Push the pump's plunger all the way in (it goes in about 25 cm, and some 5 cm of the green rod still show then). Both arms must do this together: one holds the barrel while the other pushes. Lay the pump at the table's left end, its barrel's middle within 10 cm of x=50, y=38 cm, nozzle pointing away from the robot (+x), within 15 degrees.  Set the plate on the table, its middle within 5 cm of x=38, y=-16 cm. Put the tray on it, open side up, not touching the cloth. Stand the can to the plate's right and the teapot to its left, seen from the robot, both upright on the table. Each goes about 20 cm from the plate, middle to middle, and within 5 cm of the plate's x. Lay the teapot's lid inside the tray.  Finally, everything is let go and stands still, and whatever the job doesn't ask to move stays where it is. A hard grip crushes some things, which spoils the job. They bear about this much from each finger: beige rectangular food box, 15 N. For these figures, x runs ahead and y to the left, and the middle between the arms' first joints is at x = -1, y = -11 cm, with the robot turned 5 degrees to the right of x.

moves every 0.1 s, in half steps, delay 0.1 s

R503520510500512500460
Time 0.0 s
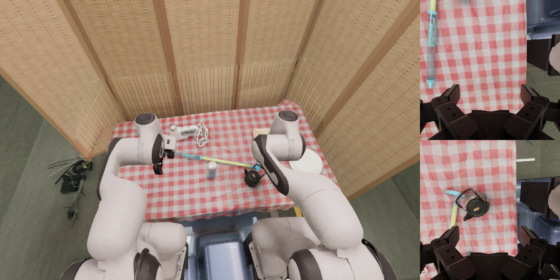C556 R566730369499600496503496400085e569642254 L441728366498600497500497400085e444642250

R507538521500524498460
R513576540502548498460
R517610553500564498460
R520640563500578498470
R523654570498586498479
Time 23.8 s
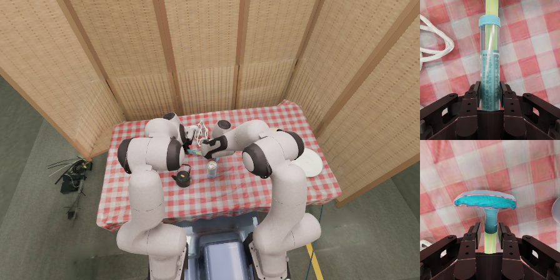C556 R498796418480598504482500402031e551657342 L463796425520598496481500402025e449657341

R512498500 L478498497
R516496498 L472498498
R516496498 L476498499
R516496498 L484498498
R513496496 L495498495
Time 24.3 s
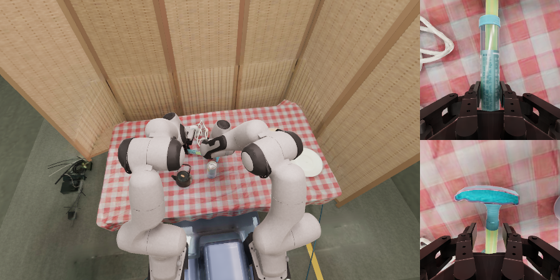C556 R498796419479598504482500402037e550658342 L461796426520598496481500402025e449657341

R509496493 L501498496
R503496492 L502498496
R501494492 L504496497
R501494494 L504496499
R501494496 L504498499
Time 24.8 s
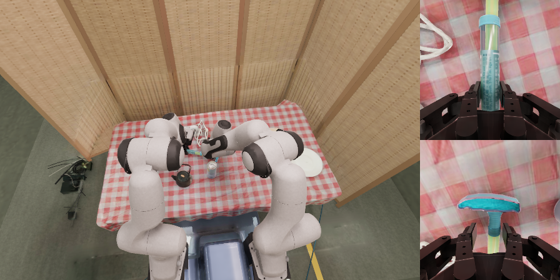C556 R499796419480598503481500402037e551657342 L461796425520598496481499402025e449657340

R500470498
R498448498
R506420497502498502500
R517400496502496502500
R560412487507488507500
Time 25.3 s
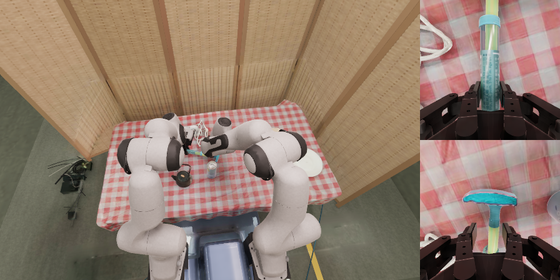C556 R499787419480598504482500402037e554653337 L461796425520598496481499402025e449657340

R602432479511480511500
R647456470514470516500
R674472466518466516500
R682478467522464517500 L500482502
R679480468526462515500 L500462502
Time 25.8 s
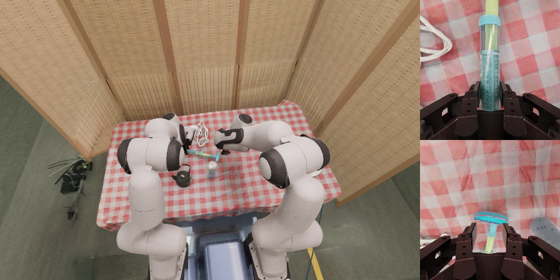C556 R524778415470595507497506400037e563644326 L461796425520598496481500402025e449656339

R675482468528460516500 L490432503500502498490
R670482467530460516500 L480408501498504500490
R667484471530460516500 L433404506498518500490
R667486473530462514500 L390410508498530502490
R668490475532462514500 L349426513499540504490
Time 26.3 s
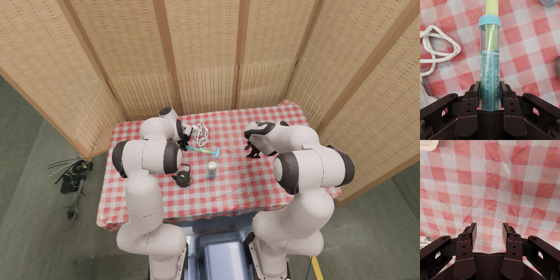C556 R559775409459590514518523404037e572640317 L457782426522597495475501403025e446652334

R668492477532462514500 L329438516499546504490
R668496481534464514500 L322452506497550506490
R669498485534464514500 L325462498497554506490
R670498493536466515500 L329474480497558506490
R673504500536466515500 L333484467498560504490
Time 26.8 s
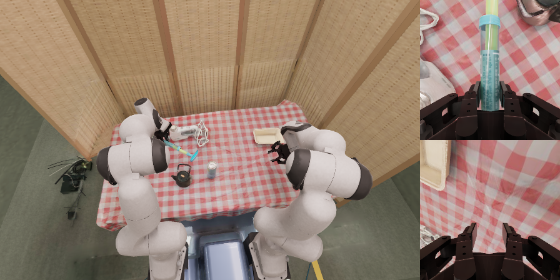C556 R592773401448583520535542416037e582640314 L425772426519598490447502415025e437650331

R677516500537464513500 L335498449498562504490
R684526499537464513500 L337506437496562503490
R686538499537464513500 L347520422495560505490
R688546500537466511500 L358532411495558505490
R690558500539466511500 L379548402497554506490
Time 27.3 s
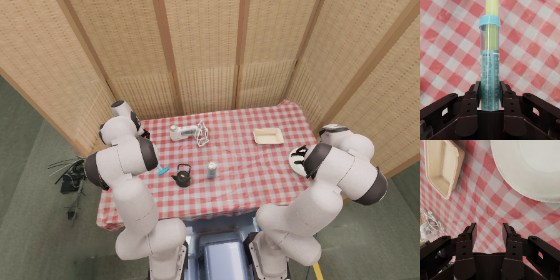C556 R624772396438574527545562436037e598647317 L395773414514598484420502441025e429650329

R687566502539468511500 L396556400498550504490
R687580502539468511500 L411560404499544506490
R685590501539468509500 L421560407501540506490
R681596501537470509500 L432560419501534506490
R675598502537472507500 L441558428501530506490
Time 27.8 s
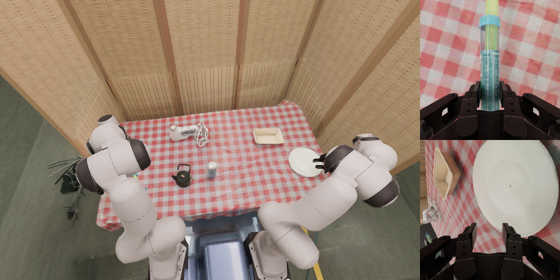C556 R656780391429563532550576459037e620664321 L380784395510597480407502463025e424650328

R649586505533476506500 L450560447501524506490
R624576508530480506500 L458566462501520506490
R583556515520486503500 L468566480499514508490
R550540518514490500500 L475568491499510508490
R528526520510492499500 L480560499499508508490e467528524
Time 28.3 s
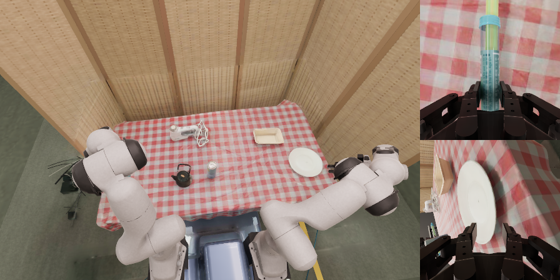C556 R675791389425556534550583473037e636685322 L375793387508598480404503472025e420651328

R516516516508492499500 L479552503499506506490e465526518
R515514512506494499500 L481536506499504506490
R515516508506496499500 L479522507501500506490
R513516508506496499500 L481514510501500506490
R509512505 L482510512501500506490
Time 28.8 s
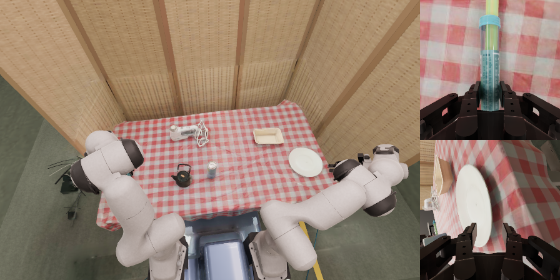C556 R676792391424556533551583477037e637689323 L375798386508598480403503475025e417653330

R508506503 L485510510499500506490
R504500501 L485510510499500506490
R502496500 L485510510499498506490
R500494500 L489510509
R498494500 L493508505
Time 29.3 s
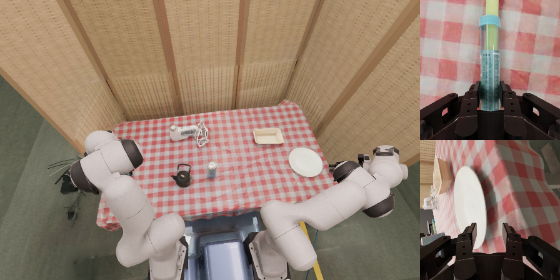C556 R677793391424555533551583479037e639692323 L373799387505598480403500475025e417654330

R496496499 L498506504
R496498498
R496498498
R496498498
R496498498
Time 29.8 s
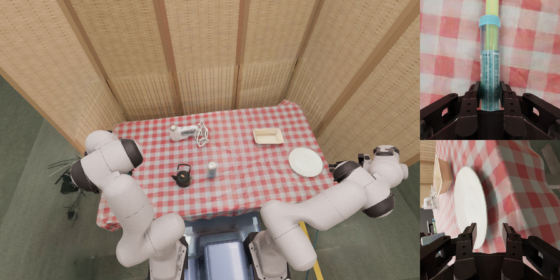C556 R677793392424555533551583479037e639692323 L373800388505598480403500475025e416655331

R496498498
R496498498 L500498498500500500540
R496498498 L500498498500500500540
R496498498 L500498498500500500540
L500498498500500500540
L500498498500500500540
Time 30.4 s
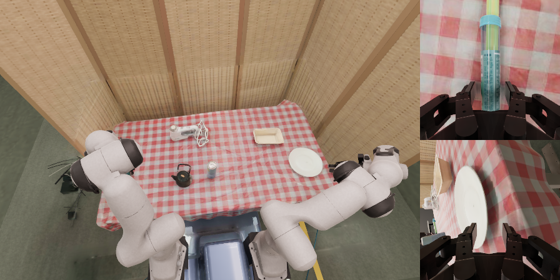C556 R677793391423555533551583479037e638692322 L373800388505598480403500475051e416655331

L500498498500500500534
L500498498500500500526
L500498498500500500517
L500498498500500500509
R504504501
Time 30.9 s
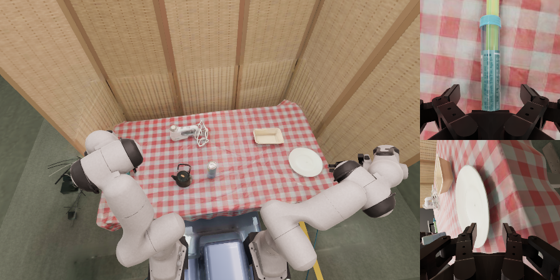C556 R677792391423555533551583479037e638691322 L373800388505598480403500475085e416654331

R504502501
R504502501
R504502502
R504502502
R504502502
R502502502
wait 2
L500476498
L500452498
L508414497500496500500
L519386492498492500500
L556394489499476504500
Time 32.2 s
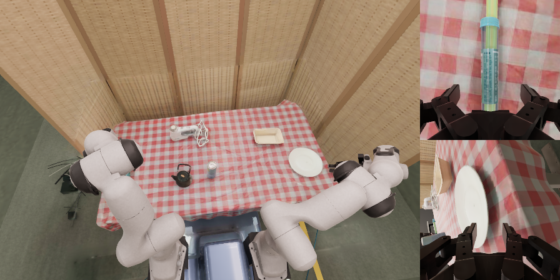C556 R677792391424555533551583478037e638691322 L372792389505598481404499473085e419651327

L590412487499460508500
L637438487499442510500
L669454487500430512500
L685458487500420512500
L687458488504416513500
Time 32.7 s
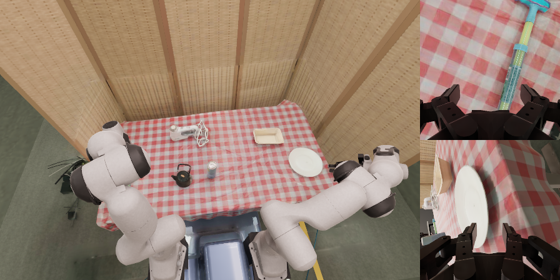C556 R677792391424555533551583478037e638691322 L392779389503598482419492442085e429643316

L683456489506414513500
L679454488508412513500
L677456490509412511500
L675456490511410509500
L674456492511410509500
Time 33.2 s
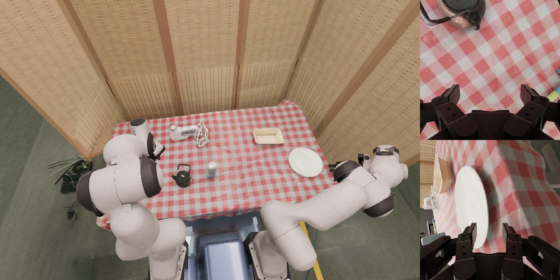C556 R677792391424556533551583478037e638691322 L424771388501599486463487408085e440637304

L674458492509410507500
L674458494509410507500
L674458494509410505500
L672458492509410505500
L672458492508410503500
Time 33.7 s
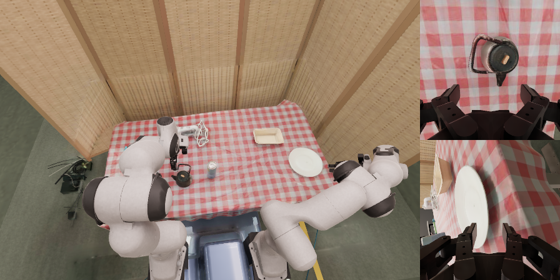C556 R677792391424556533551583478037e638691322 L456764388499600493519493402085e447635294

L672458492508410501500
L672458494506412501500
L670458497506414499500
L665458499504418497500
L639464498502430496500
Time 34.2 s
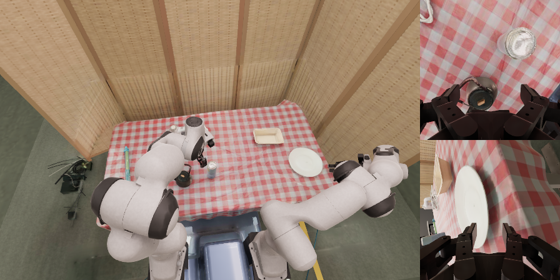C556 R677792391424556533551583478037e638691322 L486756387498600500568502426085e452635290

L613472496499444496500
L573486499495464495500
L542496501493480495500
L524502501493490495500
L518504500492496497500
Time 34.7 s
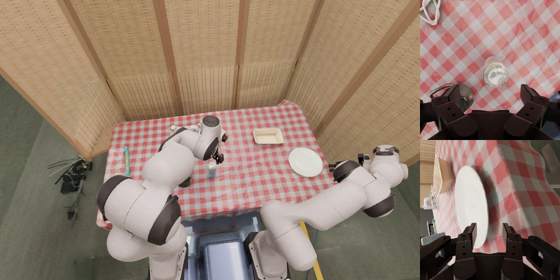C556 R677792391424556533551583478037e638691322 L498753387499600503583503444085e454635290

L518504500492498497500
L518502500492498497500
L516502500494498497500
L514502500
L510500497
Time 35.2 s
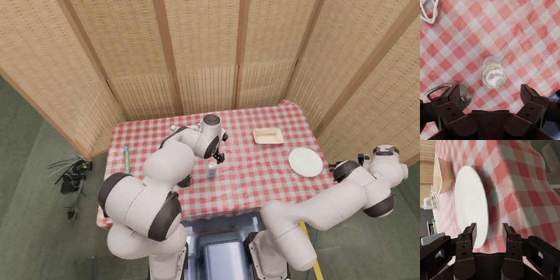C556 R677792391424556533551583478037e638691322 L500753387499600500583501445085e454636292

L506500497
L504498497
hold
hold
L496498499
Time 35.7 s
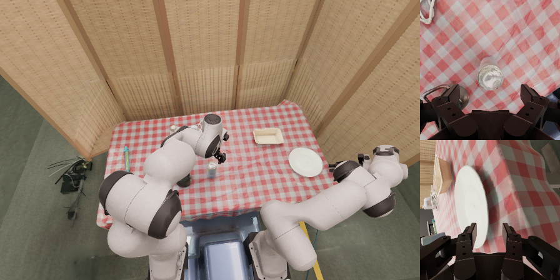C556 R677792391424556533551583478037e638691323 L501753387500600499583500445085e454636293

L496498499
L496498499
L496498499
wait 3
R493510505500500500493 L496518498
R485520508500500500493 L494538497
R472526517 L494564499
R461526521 L494584503
R455518524 L497592508
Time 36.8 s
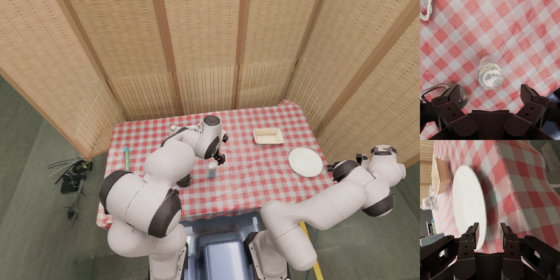C556 R674796393424556532551583477030e638691324 L500758386500600499584499445085e454636295

R453508524 L497592510
R457500521 L500580512
R457498519 L500570512
R462496513 L500556514
R464496512 L500546512
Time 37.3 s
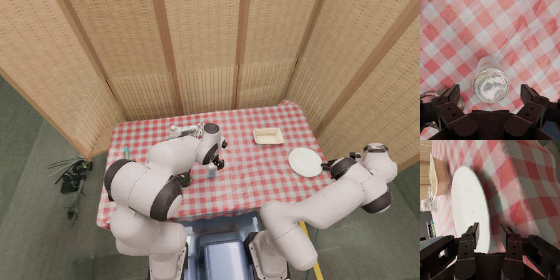C556 R669797397424556532551583477030e636690326 L500770386500600498584499446085e453637304

R469496508 L498534512
R471498506 L498524512
R473500507 L498516512
R475500505 L499512510
R479500503 L499512510
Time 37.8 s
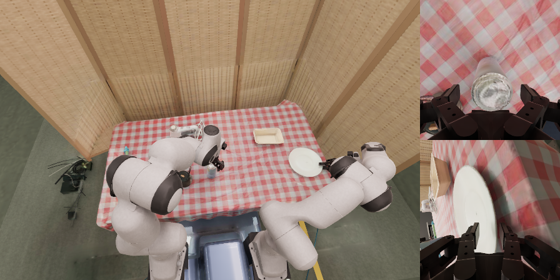C556 R667797398424556533551583477030e635688326 L500773386500600497584499446085e453638307

R481500504 L499512510
R484500502 L499512508
R484500502 L499510506
R484498502 L499506504
R486498502
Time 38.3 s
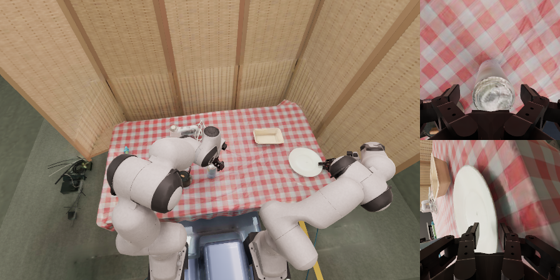C556 R666797398424556533551583477030e635687326 L499775387500600500584500445085e453639308

R490498501
R496498499
hold
hold
hold
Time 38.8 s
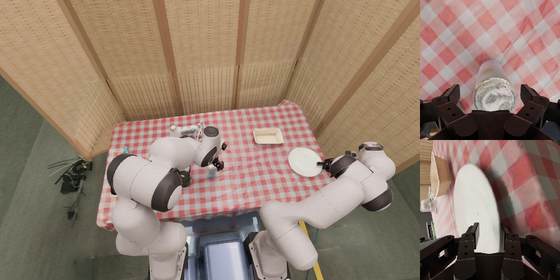C556 R664797398424556533551583478030e634686326 L500775387500600500584500445085e453639309

hold
hold
hold
L498498500500500500460
L500498500500500500460
L500498500500500500460
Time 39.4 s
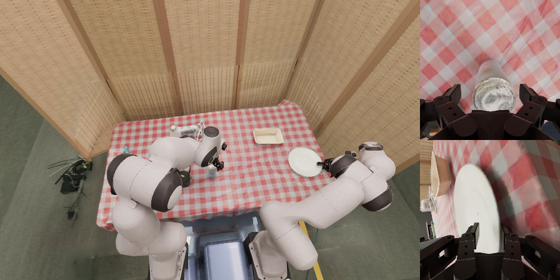C556 R664797398424556533551583478030e634686326 L500775387500600500584500445073e453639309

L500498500500500500460
L500498500500500500460
L498498500500500500460
L498478500500500500460
L498458500500500500460
